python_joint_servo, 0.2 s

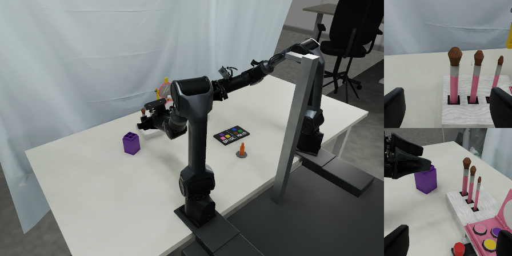R joints -16 102 -52 -77 -53 49, 368 -34 192, 38 87 -31, 91 -41 -3, 70. L joints -19 93 -27 -14 -44 6, 401 215 151, 96 -6 -28, -6 -100 1, 69. Camera -481 634 722, 69 -48 -54, -58 -82 0
right.servo_j([-0.283, 1.783, -0.902, -1.349, -0.932, 0.852])
right.gripper.move(0.070)
left.servo_j([-0.336, 1.628, -0.479, -0.250, -0.776, 0.111])
left.gripper.move(0.069)

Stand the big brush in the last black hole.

right.servo_j([-0.289, 1.778, -0.890, -1.363, -0.927, 0.861])
left.servo_j([-0.346, 1.590, -0.465, -0.271, -0.746, 0.131])
left.gripper.move(0.070)
